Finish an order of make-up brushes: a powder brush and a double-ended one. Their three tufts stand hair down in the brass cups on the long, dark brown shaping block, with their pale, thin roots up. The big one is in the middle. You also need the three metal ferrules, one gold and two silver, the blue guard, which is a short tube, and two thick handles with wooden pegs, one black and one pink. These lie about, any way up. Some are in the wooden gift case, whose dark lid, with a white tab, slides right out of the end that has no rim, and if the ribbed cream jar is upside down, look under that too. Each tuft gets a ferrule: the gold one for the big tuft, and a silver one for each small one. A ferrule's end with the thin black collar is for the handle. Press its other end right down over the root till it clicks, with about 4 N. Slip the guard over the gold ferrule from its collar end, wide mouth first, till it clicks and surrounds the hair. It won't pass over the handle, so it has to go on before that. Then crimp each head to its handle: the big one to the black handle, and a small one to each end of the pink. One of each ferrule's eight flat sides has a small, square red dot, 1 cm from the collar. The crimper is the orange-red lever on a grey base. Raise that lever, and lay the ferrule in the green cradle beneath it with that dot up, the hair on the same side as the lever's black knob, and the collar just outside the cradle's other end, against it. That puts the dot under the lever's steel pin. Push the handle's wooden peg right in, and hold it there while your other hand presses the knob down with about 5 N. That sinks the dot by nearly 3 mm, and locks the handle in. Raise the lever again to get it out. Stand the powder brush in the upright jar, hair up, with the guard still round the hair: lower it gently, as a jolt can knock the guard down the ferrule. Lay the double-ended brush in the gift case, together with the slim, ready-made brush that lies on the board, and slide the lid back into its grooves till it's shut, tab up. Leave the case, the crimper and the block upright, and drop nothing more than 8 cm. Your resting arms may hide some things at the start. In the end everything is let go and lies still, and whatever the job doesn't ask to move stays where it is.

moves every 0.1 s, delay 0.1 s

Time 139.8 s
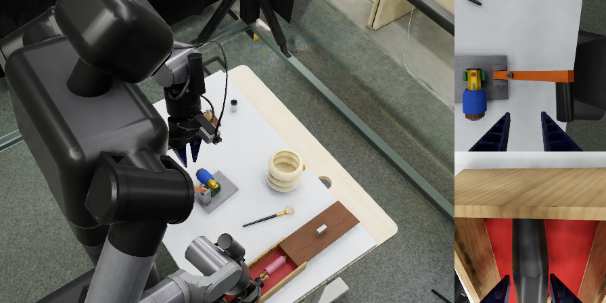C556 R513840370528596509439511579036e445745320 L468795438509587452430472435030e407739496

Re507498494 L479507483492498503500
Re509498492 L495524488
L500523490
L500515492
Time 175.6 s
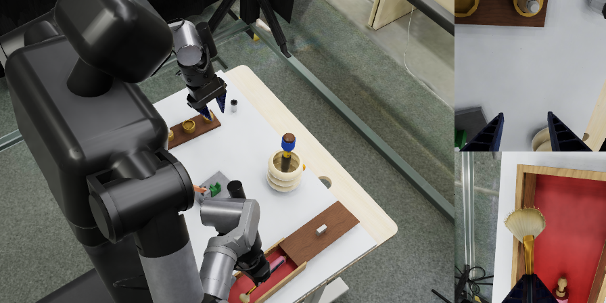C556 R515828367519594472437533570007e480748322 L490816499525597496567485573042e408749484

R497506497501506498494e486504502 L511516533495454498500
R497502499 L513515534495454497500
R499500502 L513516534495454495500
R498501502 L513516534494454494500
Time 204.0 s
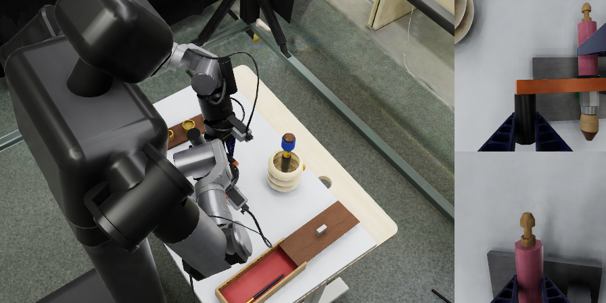C556 R494834437524596515429528435021e491753361 L498825462523589461427490433018e425732498

R498500501
R498500502
R498500502
R498500501 L500502500
R498500501 L501505500
R498500501 L501506500
R498500501 L501506500
R498500501 L501506500
R498500501 L501506500
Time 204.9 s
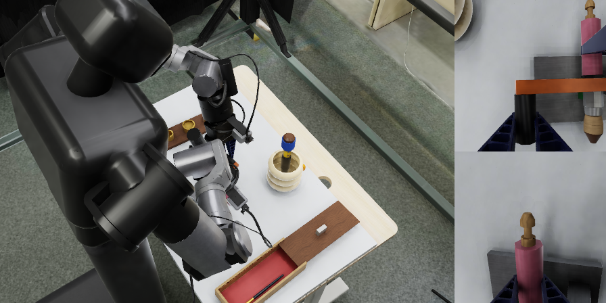C556 R494834437524596515429528435021e491753361 L498828462523589461427490433018e426733497

R498500501 L501506500
R498500501 L500504499
R498500501 L500504499
R498500501 L500505499
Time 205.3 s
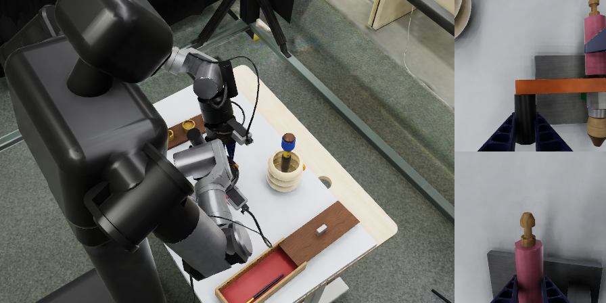C556 R494834437524596515429528435021e492753361 L498830462523589461427490433018e426734496

R498500501 L500506499
R498500501 L500506499
R498500501 L500506499
R498500501 L500503499
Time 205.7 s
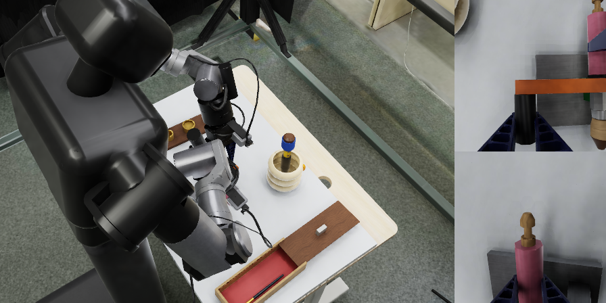C556 R494834437524596515429528435021e492753361 L498832462523589461427490433018e427734495

R498500501
R498500501 L500500500
R498500501
R498500501
R499500501
R499500500 L500495500
R500500499 L500490500
L500480499499500502490
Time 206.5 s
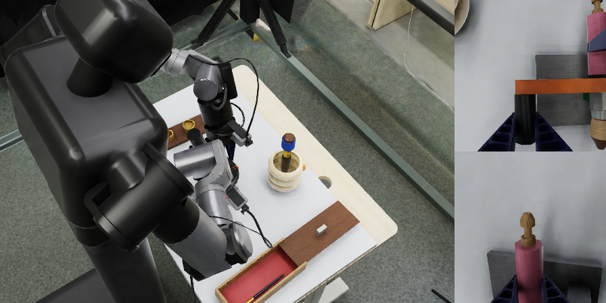C556 R494834437523596515429527435021e492753360 L498830462523589461427490433018e426733496

L499472498498501503490
R501498500 L497466496495501505490
R501496499 L494464494493500507490
R501492500 L491466492492500508490
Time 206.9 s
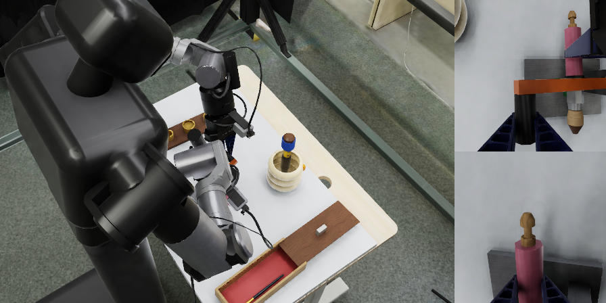C556 R494834437523596515429527435021e492753360 L496817459515588455428479434018e427729499

R501489499e509496500 L490468491493500508490
R504491497e510495498 L488473489495500506490
R507493496 L486477488496500504490
R513496487 L483480486e484499507
